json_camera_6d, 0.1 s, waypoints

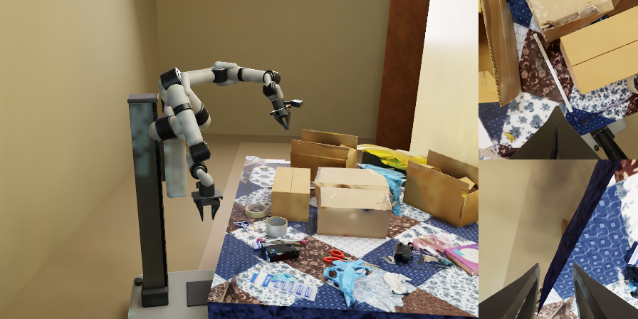R -114 206 1635, 0 94 34, 96 -9 25, 35. L 215 -146 2076, 33 93 14, -51 30 -81, 0. Base. Camera 878, 0 -94 -34
{"right": {"position": [-0.114, 0.206, 1.635], "rotation": [-0.268, -0.332, 0.904, 0.963, -0.092, 0.252], "gripper": 0.035}, "left": {"position": [0.215, -0.146, 2.076], "rotation": [0.796, -0.193, -0.574, -0.509, 0.299, -0.807], "gripper": 0.000}, "base": [0.000, 0.000, 0.000]}

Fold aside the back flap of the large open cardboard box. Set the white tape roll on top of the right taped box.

{"right": {"position": [-0.114, 0.207, 1.635], "rotation": [-0.269, -0.336, 0.902, 0.963, -0.088, 0.254], "gripper": 0.036}, "left": {"position": [0.215, -0.145, 2.077], "rotation": [0.793, -0.182, -0.581, -0.517, 0.302, -0.801], "gripper": 0.000}, "base": [0.015, 0.003, 0.010]}
